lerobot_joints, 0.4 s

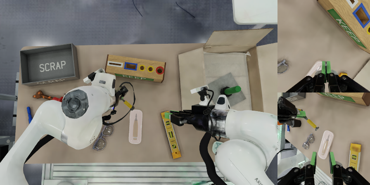R joints 41 -20 -18 -141 50 137 -19, 442 -114 206, 13 72 -68, 21 -69 -69, 31. L joints -7 0 -23 -121 -8 134 -60, 511 89 144, 14 -19 -97, 59 -78 24, 4. Camera 445 -2 904, 11 1 -99, 1 -100 -1
{"right_j1.pos": 41.1, "right_j2.pos": -20.3, "right_j3.pos": -18.4, "right_j4.pos": -140.8, "right_j5.pos": 50.1, "right_j6.pos": 136.6, "right_j7.pos": -19.1, "right_grip.pos": 35, "left_j1.pos": -7.4, "left_j2.pos": 0.2, "left_j3.pos": -22.6, "left_j4.pos": -121.1, "left_j5.pos": -8.0, "left_j6.pos": 134.3, "left_j7.pos": -59.5, "left_grip.pos": 4}

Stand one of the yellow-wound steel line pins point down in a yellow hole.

{"right_j1.pos": 45.3, "right_j2.pos": -17.1, "right_j3.pos": -20.5, "right_j4.pos": -138.7, "right_j5.pos": 64.4, "right_j6.pos": 133.6, "right_j7.pos": -18.5, "right_grip.pos": 35, "left_j1.pos": -5.3, "left_j2.pos": 4.1, "left_j3.pos": -21.3, "left_j4.pos": -115.5, "left_j5.pos": -28.8, "left_j6.pos": 125.4, "left_j7.pos": -42.9, "left_grip.pos": 0}
